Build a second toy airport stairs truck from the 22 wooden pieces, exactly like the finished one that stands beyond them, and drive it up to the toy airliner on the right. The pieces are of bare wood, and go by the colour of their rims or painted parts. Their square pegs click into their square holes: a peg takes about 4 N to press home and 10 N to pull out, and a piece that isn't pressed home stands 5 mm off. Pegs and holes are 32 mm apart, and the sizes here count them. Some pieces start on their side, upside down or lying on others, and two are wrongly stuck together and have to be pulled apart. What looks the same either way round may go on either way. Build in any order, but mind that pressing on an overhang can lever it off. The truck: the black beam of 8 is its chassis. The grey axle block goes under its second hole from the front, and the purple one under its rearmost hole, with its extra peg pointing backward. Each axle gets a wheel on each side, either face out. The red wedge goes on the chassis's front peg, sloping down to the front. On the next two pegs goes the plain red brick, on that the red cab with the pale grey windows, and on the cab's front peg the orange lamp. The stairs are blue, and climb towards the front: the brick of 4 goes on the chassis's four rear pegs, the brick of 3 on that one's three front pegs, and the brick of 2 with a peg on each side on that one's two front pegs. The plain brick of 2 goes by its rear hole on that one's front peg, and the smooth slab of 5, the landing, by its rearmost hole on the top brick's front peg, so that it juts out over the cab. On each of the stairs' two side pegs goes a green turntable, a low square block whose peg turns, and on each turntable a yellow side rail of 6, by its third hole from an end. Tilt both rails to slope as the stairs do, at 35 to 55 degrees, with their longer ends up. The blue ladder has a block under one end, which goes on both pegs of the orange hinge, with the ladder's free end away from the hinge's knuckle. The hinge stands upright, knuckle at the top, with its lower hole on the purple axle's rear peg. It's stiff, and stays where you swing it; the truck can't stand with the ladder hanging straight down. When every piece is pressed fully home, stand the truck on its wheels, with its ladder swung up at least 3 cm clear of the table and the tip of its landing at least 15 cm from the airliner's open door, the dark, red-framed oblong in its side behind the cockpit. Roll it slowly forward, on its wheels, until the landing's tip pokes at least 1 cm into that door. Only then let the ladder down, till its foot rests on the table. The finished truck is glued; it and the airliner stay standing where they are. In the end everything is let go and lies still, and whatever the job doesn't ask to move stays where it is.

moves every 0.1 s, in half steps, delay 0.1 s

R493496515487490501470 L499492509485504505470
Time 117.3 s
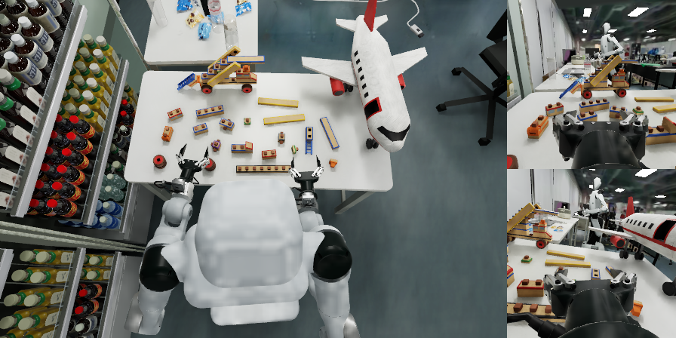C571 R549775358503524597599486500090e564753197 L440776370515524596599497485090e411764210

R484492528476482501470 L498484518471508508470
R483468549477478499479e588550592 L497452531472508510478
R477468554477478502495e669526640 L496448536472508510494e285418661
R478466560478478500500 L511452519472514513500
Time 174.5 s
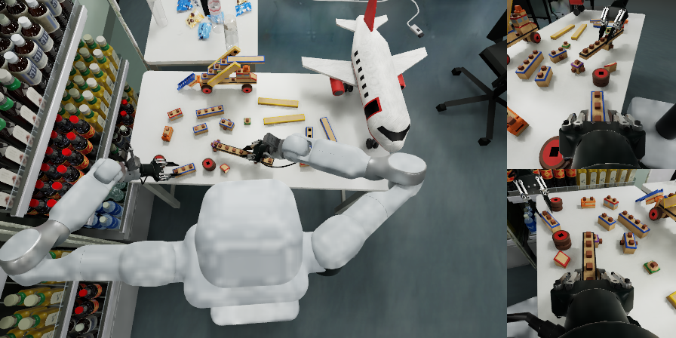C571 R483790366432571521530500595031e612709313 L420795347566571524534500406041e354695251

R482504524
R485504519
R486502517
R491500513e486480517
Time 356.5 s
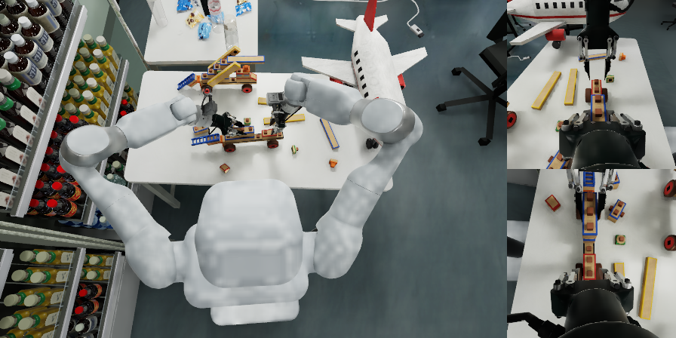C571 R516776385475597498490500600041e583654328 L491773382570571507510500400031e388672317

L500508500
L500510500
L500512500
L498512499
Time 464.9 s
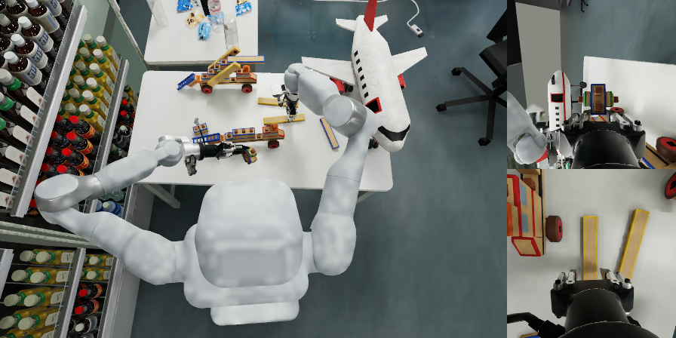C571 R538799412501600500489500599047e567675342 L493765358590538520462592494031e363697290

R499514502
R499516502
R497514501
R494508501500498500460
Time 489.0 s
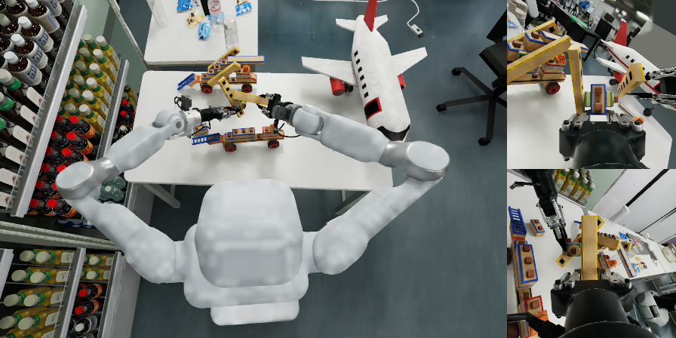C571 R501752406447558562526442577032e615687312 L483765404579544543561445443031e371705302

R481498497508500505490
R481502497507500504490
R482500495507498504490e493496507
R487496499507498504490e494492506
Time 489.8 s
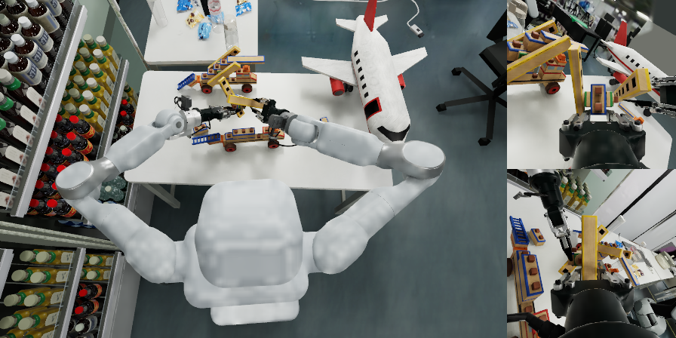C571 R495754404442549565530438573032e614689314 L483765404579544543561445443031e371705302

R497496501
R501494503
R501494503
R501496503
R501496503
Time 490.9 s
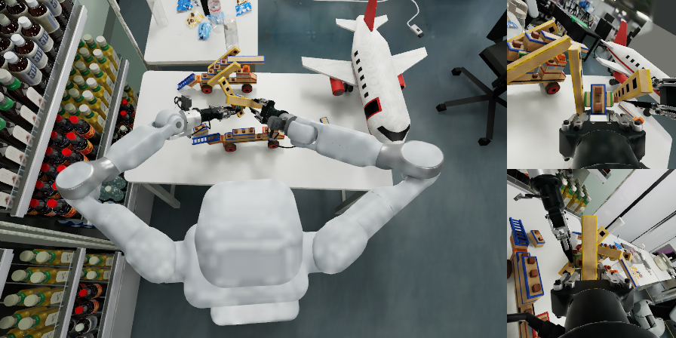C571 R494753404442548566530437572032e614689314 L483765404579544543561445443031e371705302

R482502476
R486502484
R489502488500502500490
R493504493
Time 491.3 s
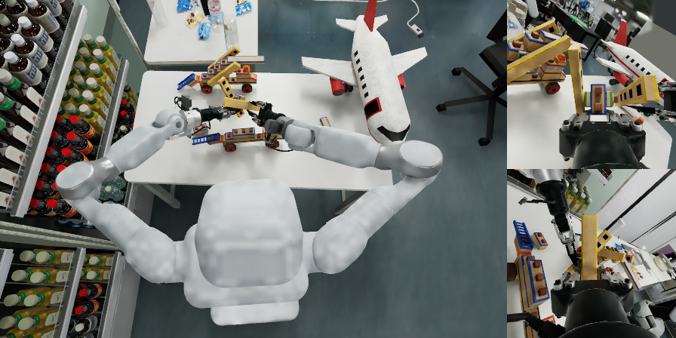C571 R492753401442548566530437572032e613689315 L483765404579544543561445443031e371705302

R492504495
R494504501e493486507
R496504502e492484509
R498504506
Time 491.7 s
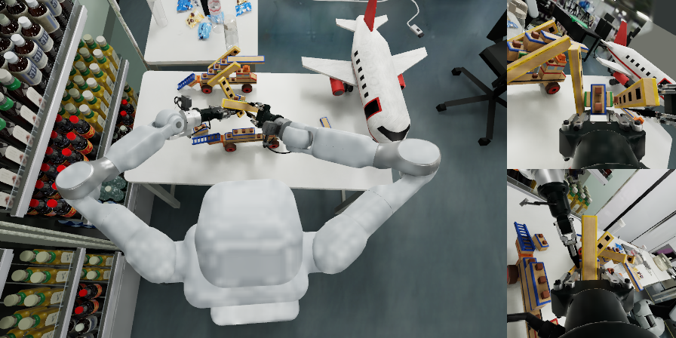C571 R490754400442548566530437572032e612688316 L483765404579544543561445443031e371705302

R497506508
R496506507
R496508507
R498508503
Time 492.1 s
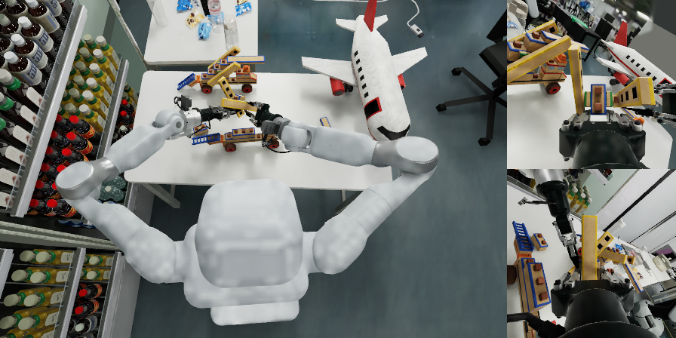C571 R489754402443548566530437572032e611688317 L482765405579544543562446443031e371705302

R501506503 L502498497
R502504501 L505498496
R502504501 L505498496
R502504501 L505498496
R502504501 L505498496
R502504501 L504498498
R502504501 L504496498
R502504501 L504496498
R502504501 L504498498
R502504501 L504498498
R502504501 L504496498
R502504501 L504496498
R508498495 L504496498
R515492488 L504496498
R514492490
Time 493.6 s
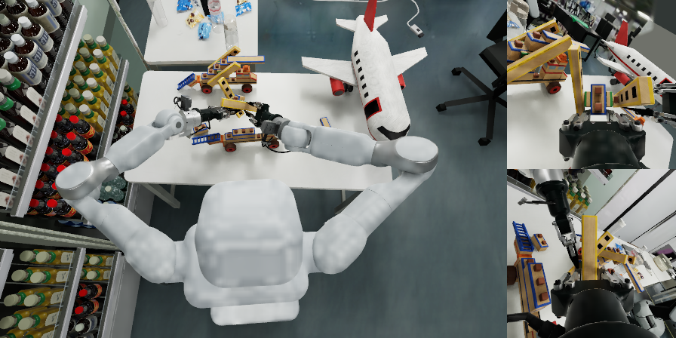C571 R490754401443548566530437572032e611688317 L483765404579543542561445443031e371705302

R507496497 L497500505
R500502500 L491504506
R498504503 L491504506
R495506504e492488509 L491504506
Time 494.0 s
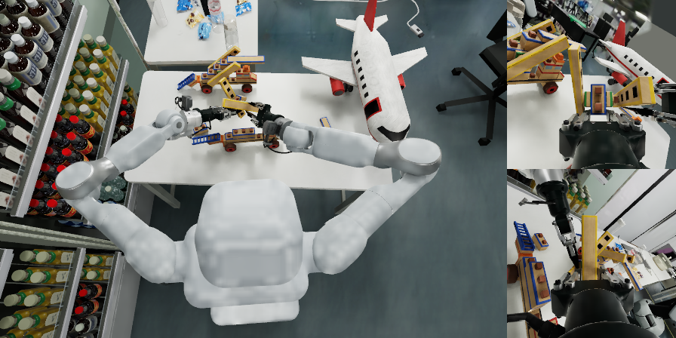C571 R491754400443548566530437572032e612687316 L484765403580543542560445442031e371705302

R495506504e489488510 L495504504
R494506506
R494506506
R496504502
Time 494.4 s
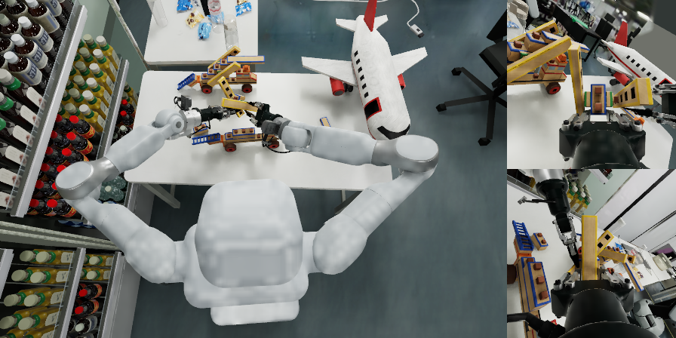C571 R490755402443548566530437572032e610686318 L483765404579543543561445443031e371705302

hold
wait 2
R497502501 L503500499
R496504502 L504498498
R493506503498494503490 L507496497498502499490
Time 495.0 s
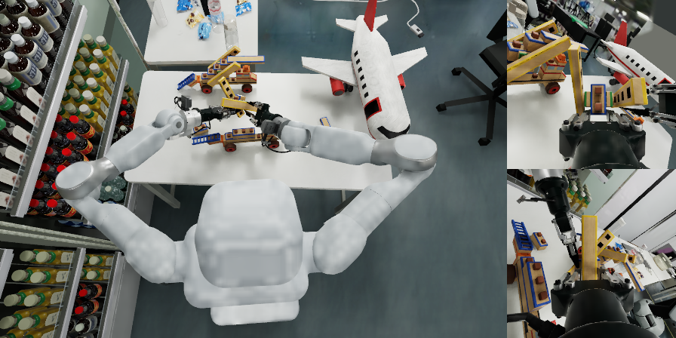C571 R489755402443548566530437572032e610686318 L483765404579544543561446443031e371705302

R492506505494488506490 L510492495
R496502502503498507490 L510490495
R500500500515510507490 L513490494
R499504494508514495490 L512494493
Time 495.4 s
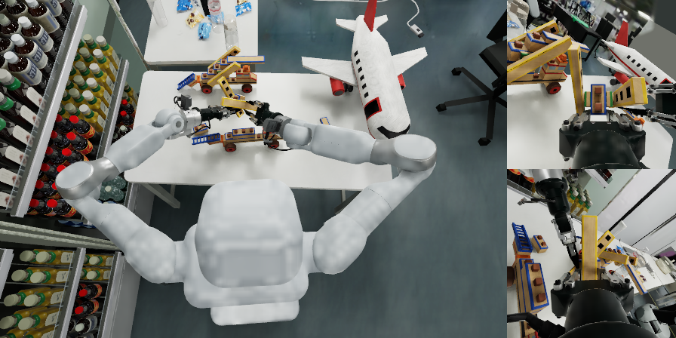C571 R489756403440545566532437571032e609687319 L483765405579544543562445443031e371705302

R497504493496514483490 L510496492
R497498498490500486490 L510492495
R497498501484488492490 L509490497
R499498502494492501490e502478497 L509490497
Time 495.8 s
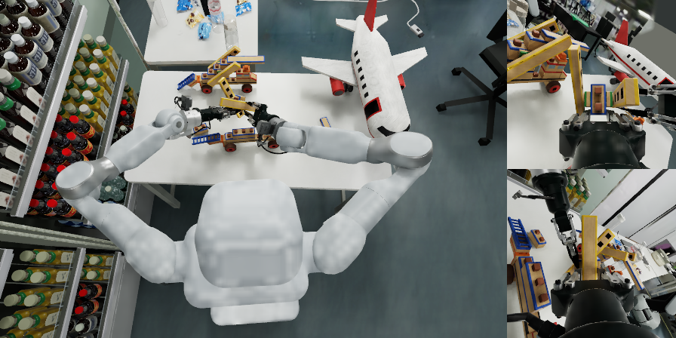C571 R489756403446553565528439574032e608686320 L483766404579545543562445443031e371705302

R498498499508498510490e505500496 L509490497
R502502494507498507490 L505498496
R504498491 L501502498
R506496490 L496506502
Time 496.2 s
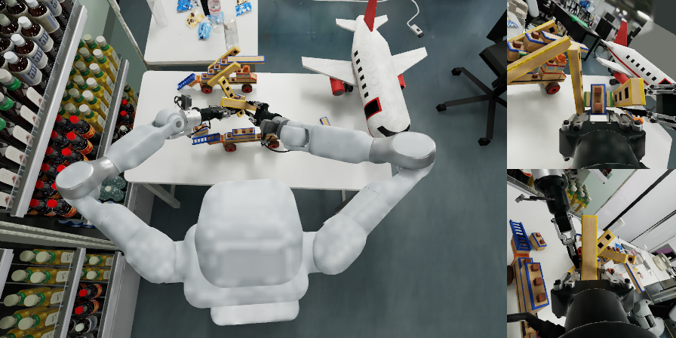C571 R489755403443548567531437571031e609685319 L483764404580543542561445443031e371705302

R506496490 L491510506500498500490
R503496492 L488512507
R499498494 L486510507e499492502
R498498496 L485510509e499490502
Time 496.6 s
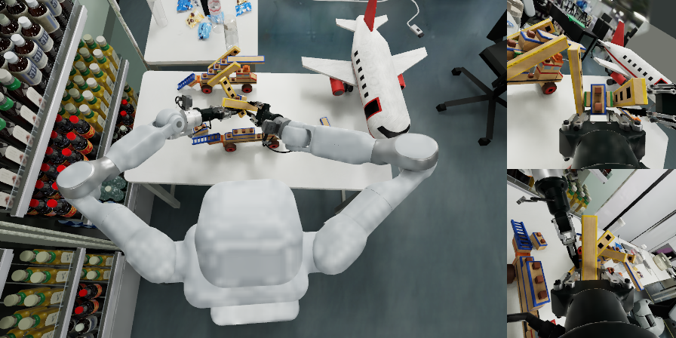C571 R490755402443548567531437572031e610685318 L484764404581542542559444442031e372705302

R498498496 L485510509
R498498496 L485510509
R498498496 L484510511
R498498496 L485510509
R498498496 L485510509
R498498496 L485510509
R498498496 L485510509
R498498496 L485510509
R498498496 L485510509
R498498496 L485510509
R499498497 L488506507
R498500499 L492504505499498502490
R498500499 L496502502500500500490
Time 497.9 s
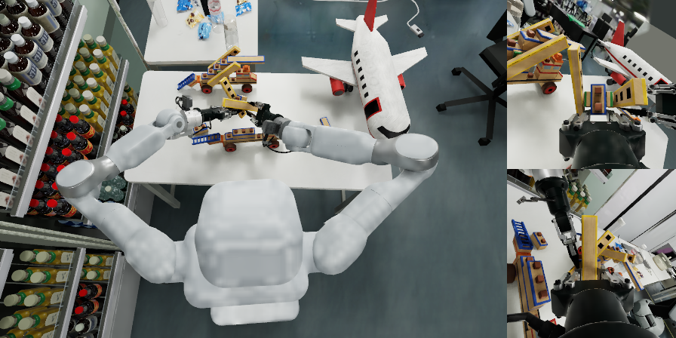C571 R490755402443548566530437572031e610685318 L485764403581542541559444442031e372704303

L499500502
R500500500495504504490
R500500500492508509490
R500500500486514515490
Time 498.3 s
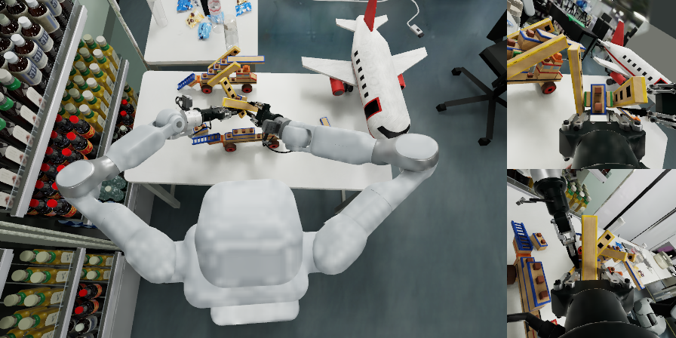C571 R490755402443548567534440573031e610685318 L485764403581542541559444442031e372704303

R500500500481518519490
R498500499480518520490
R498500499482518521490
R500500500482518521490
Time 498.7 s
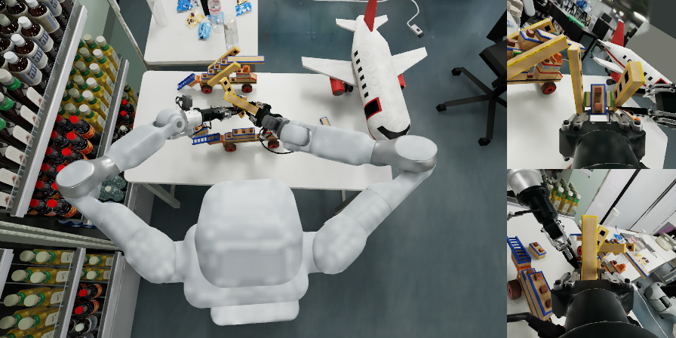C571 R490755402445550567549454574031e610688318 L485764403581542541559444442031e372704303

R500500500480518520490e500508500
R500500500480518520490e500506500
R500500500480518520490
R498500499480518520490
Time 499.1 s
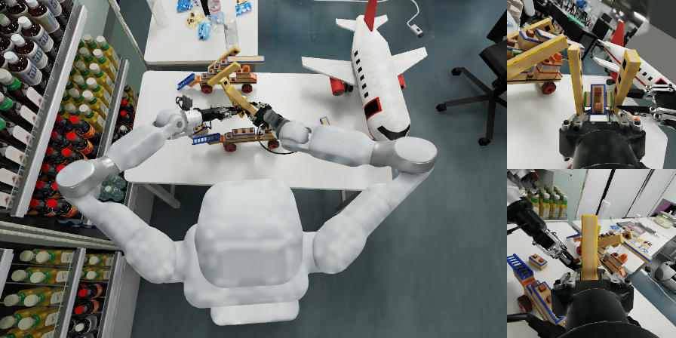C571 R490755402446551567565474572031e610690318 L485764403581542541559444442031e372704303

R498500499480518520490
R500500500485514516490
R500500500488510511490
R500502500494506506490
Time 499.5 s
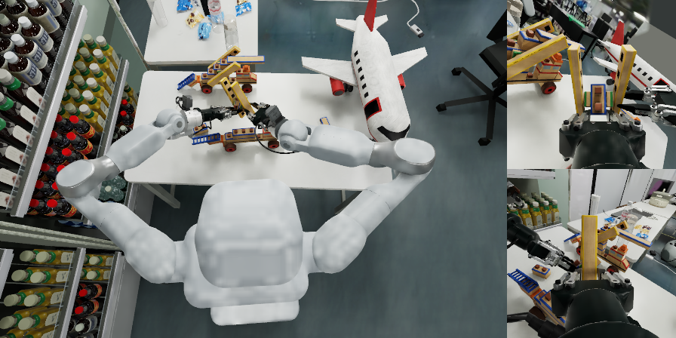C571 R490755402447553566575491566031e610692318 L485764403581542541559444442031e372704303

hold
hold
hold
hold
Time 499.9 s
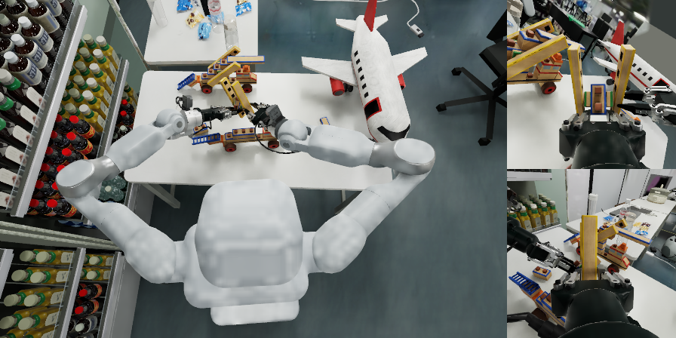C571 R490755402447553567576494565032e610692318 L485764403581542541559444442031e372704303

R500502500500500500514
R500502500500500500511
R500500500500500500509
L513496491
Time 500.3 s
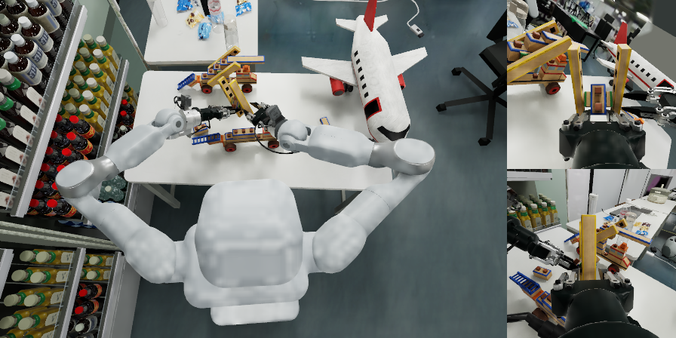C571 R490755401447553566576494565041e610693318 L483765405579543543561445443031e372704302

L514496490
L509496494
L505498496
R507492493
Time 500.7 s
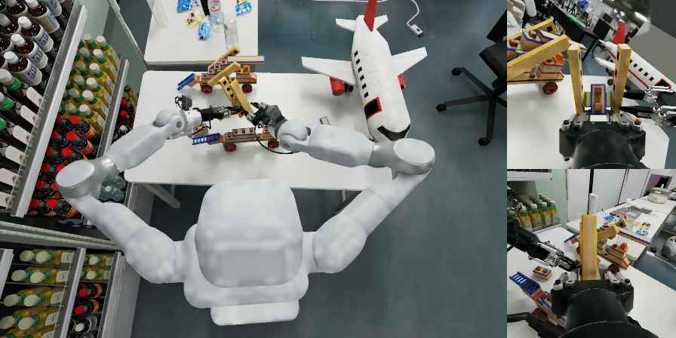C571 R490755401447553566576494565041e611692317 L484765404580543542560444442031e372704302

R514486485
R528474471
R537464457
R552470467 L500486500501504503490
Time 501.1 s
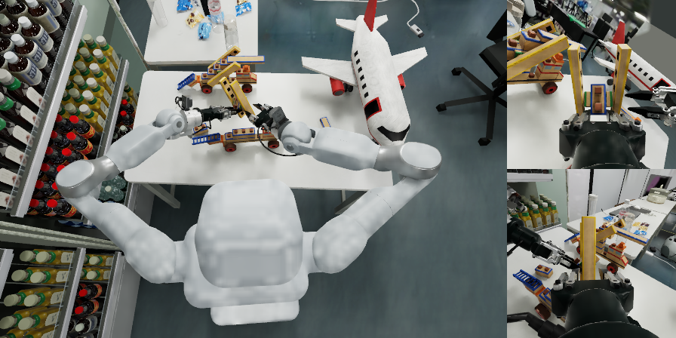C571 R495751396447553566576494565041e615691312 L484764404580542542559444442031e372704303

R564480482 L500472500504508505490
R556492493 L498470506504506505490
R557498501 L497476505503510509490
R564502503 L499478502506518513490
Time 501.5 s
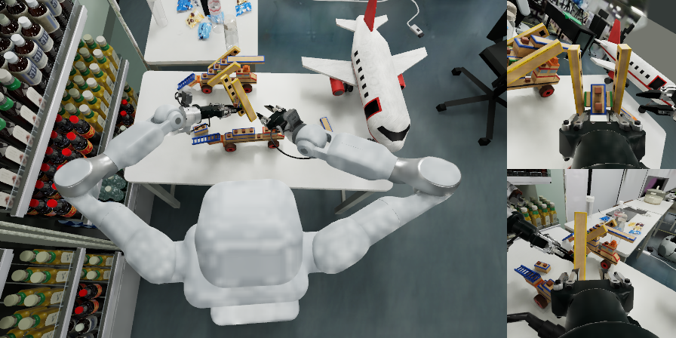C571 R504748394447553566575494565041e622690301 L485761403581545538558447438031e372701303

R576504511 L497476505507518514490
R575504513 L494476506508518517490
R577504514 L494474501508520517490e518446521
R576506515 L496470502506518516490e518440521
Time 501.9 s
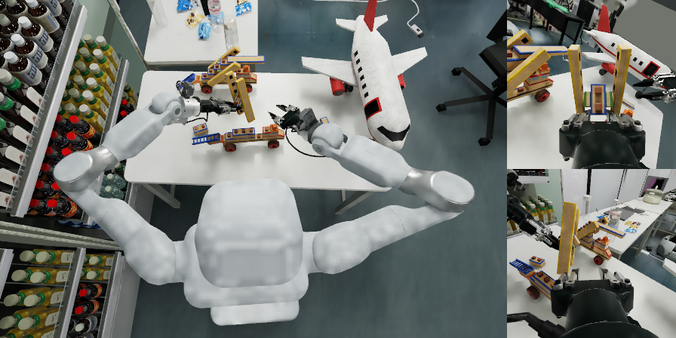C571 R517748395446553566575494566041e627690291 L485756402581552528553456428031e374696307

R578506515 L494480494507516519490
R580506513 L498486484507518519490
R576504515 L501488479505518518490
R545502512 L503490473506520520490e521438511
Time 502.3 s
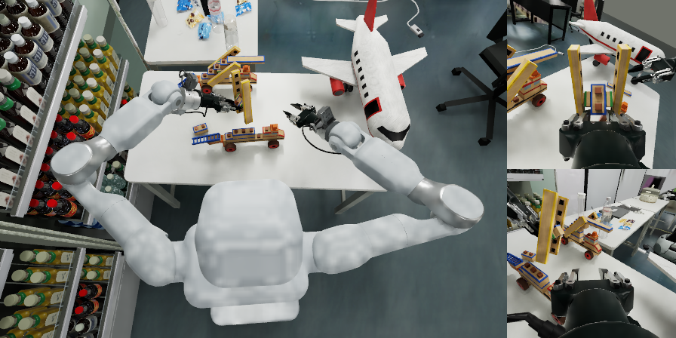C571 R532749397447553566575494566041e630690282 L485753399577561520548466419031e378686310

R517500506 L502494468508524524490e526426512
L502498461509528530490
L502500461509526530490
L506502461508524529490
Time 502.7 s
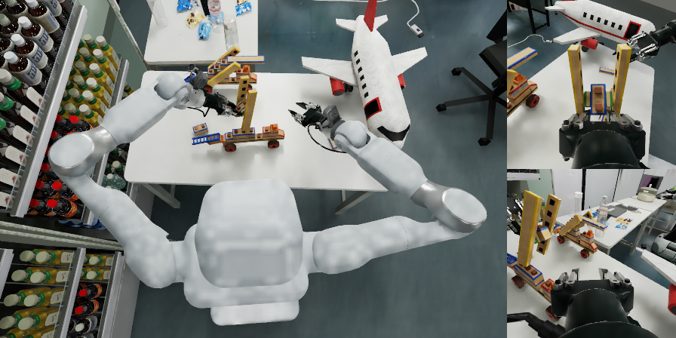C571 R535750398447553566576494565041e631691279 L486752391566575510535480409031e384672313

L506506461507524530490e546424510
L504516464507524530490e558418513
L497522472507522533490
L494536484509520534490
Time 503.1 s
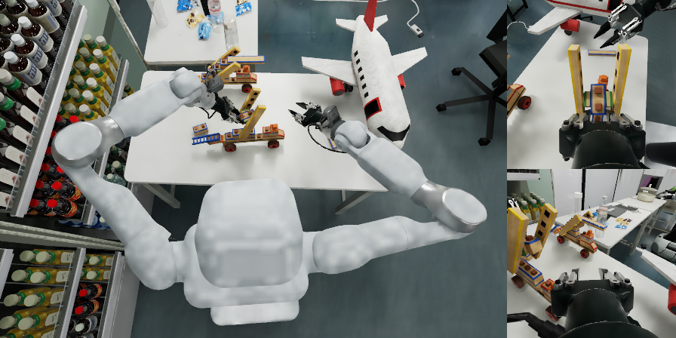C571 R535750398447553566576494565041e631691279 L487755384549587503522491403031e393660315

L499536490509520530490
L499524494504512519490e560454510
L496518500502506511490e552454505
L487518509505502510490
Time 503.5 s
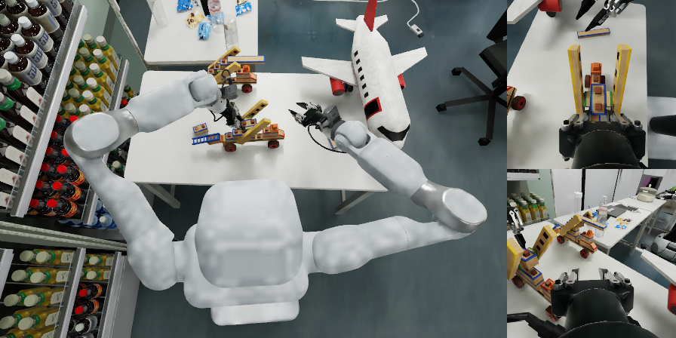C571 R535750398447553567576494565041e631691279 L488761381536593502512498401031e403654318

L488520507502502508490
L496518502500502507490
L497516505501502506490e533482504
L495516504503502507490e534478503
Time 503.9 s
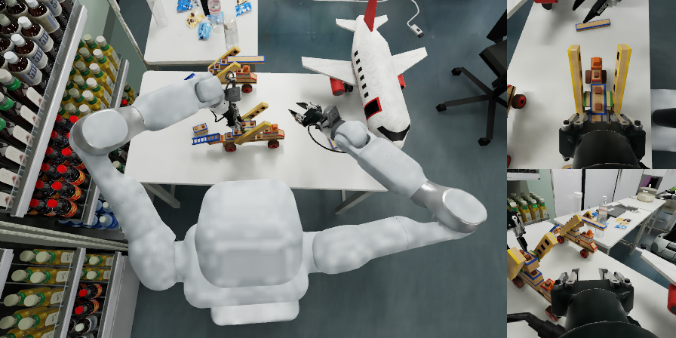C571 R535750398447553567576494565041e631691279 L488764381533595502510499401031e408651319

L491514506503502507490
L495510504
L495506504
L497502505e510494499
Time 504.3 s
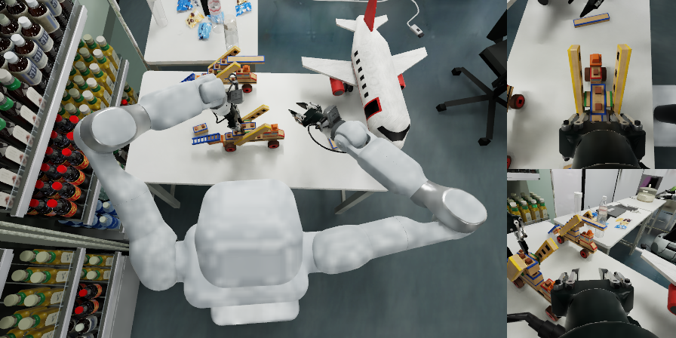C571 R535750398447553567576494565041e631691279 L487766381530595502509500400031e412649320

L497502505e510494499
L496500507
L497498505
hold
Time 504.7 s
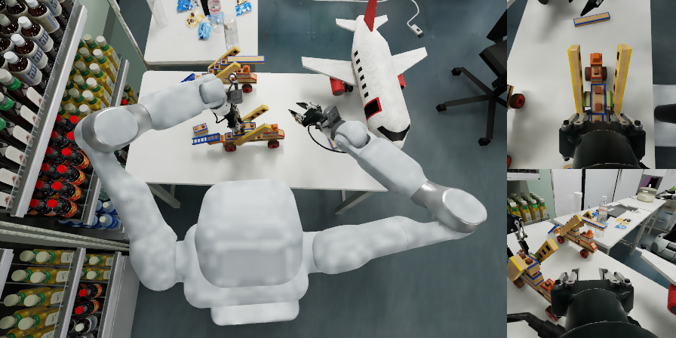C571 R535750398447553567576494565041e631691279 L487767382530595503509500400031e413648320

hold
hold
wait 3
L498504499501500503490
L496510500
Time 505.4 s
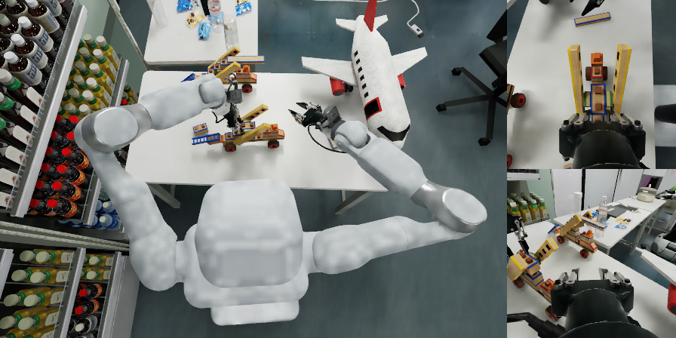C571 R535750398447553567576494565041e631691279 L487767382529596503509500400031e413648320

L497512498
L498512496
L499512497e512498503
L499514497e514498504
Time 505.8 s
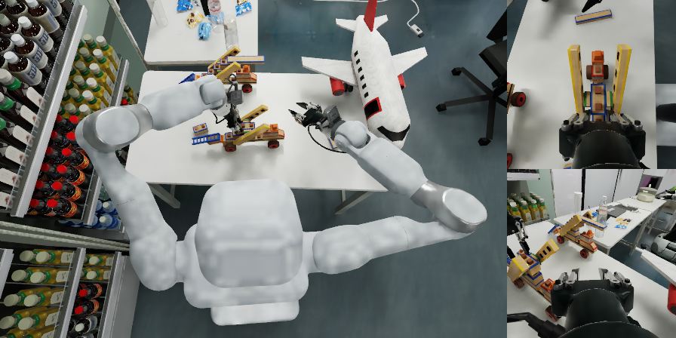C571 R535750398447553567576494565041e631691279 L486768382529596503509501400031e414648320

L497508498
L494508498
L497506498
L498504499
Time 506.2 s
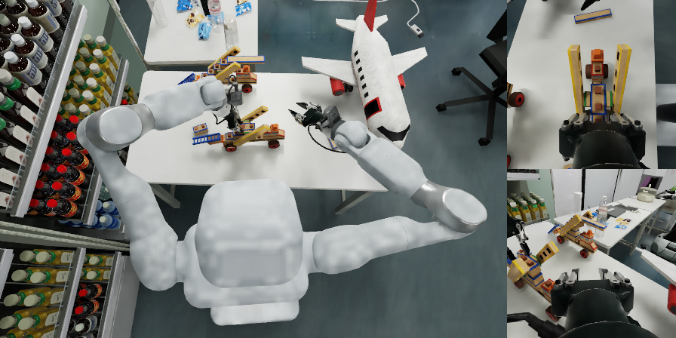C571 R535750398447553567576494565041e631691279 L486769382529596503509501400031e415648320

hold
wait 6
L499508497499500502490
L498514496
L497518493496500502490
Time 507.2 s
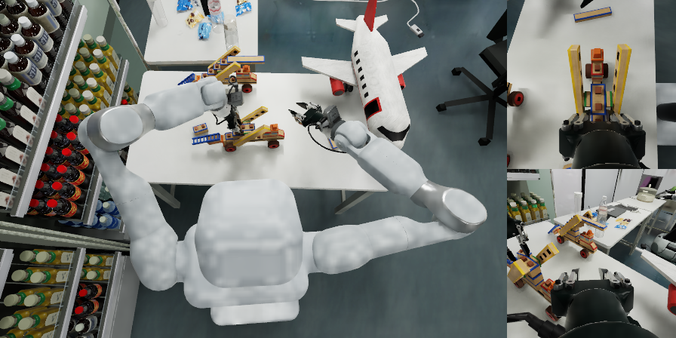C571 R535750398447553567576494565041e631691279 L486770382528596503509501400031e415648321

L495522492
L495520492
L500500500500500500490
hold
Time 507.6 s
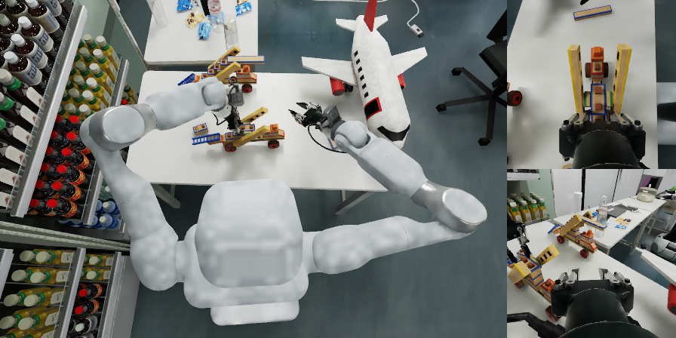C571 R535750398447553567576494565041e631691279 L486771382528596503509500400031e416649321

hold
hold
L500502500
L500504500
L500504500500500500514
L498504499500500500511
L498504499500500500510
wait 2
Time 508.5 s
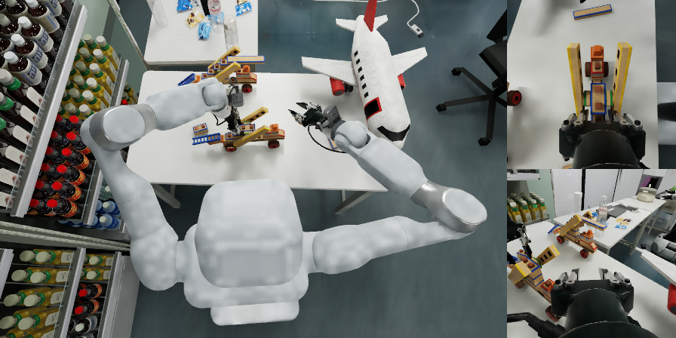C571 R535750398447553567576494565041e631691279 L486772382528596503509500400041e416649321

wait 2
L497486501
L493474500
L486450500
L481436500
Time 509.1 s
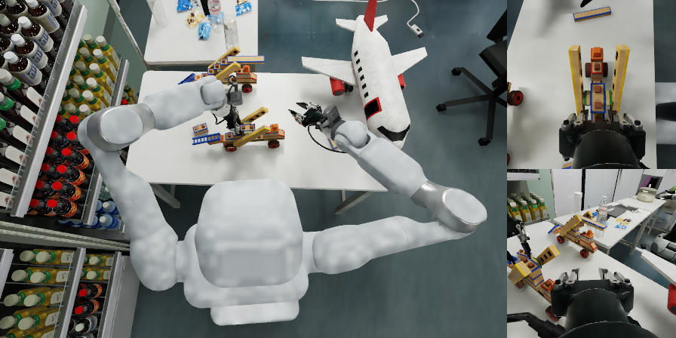C571 R535750398447553567576494565041e631691279 L485767381528596502509499400041e413647319

L458456506503496495507
L436488511505492489507
L445506505501492491505
L452514505501494491500
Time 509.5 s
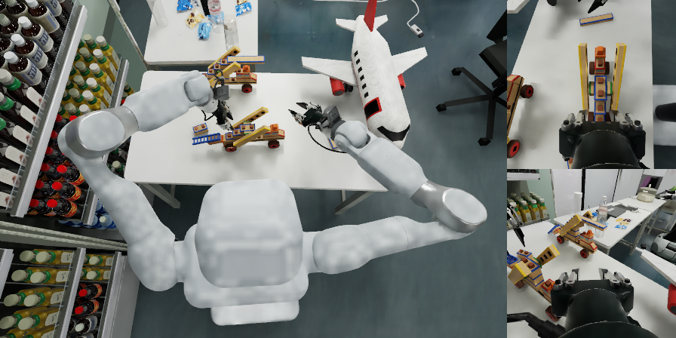C571 R535750398447553567576494565041e631691279 L475762383533594505513501401047e405646314

L448520507503494488500
L428530508503490488500
L432532506503492488500
L434530507503492485500
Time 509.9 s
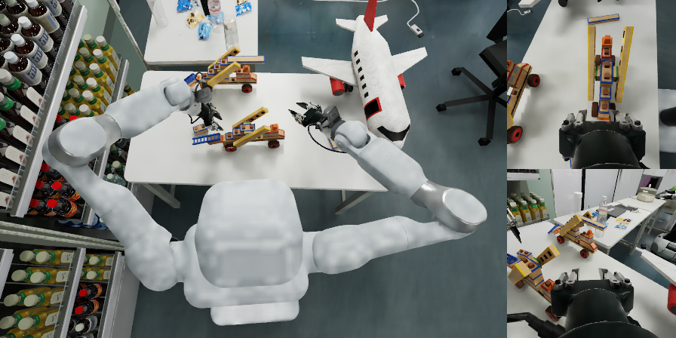C571 R535750398447553567576494565041e631691279 L465765385540591509517503401047e395650310

L434532507501490487500e435548475
L431532511501490487500e438550474
L437528509503492485500
L434528510504492486500
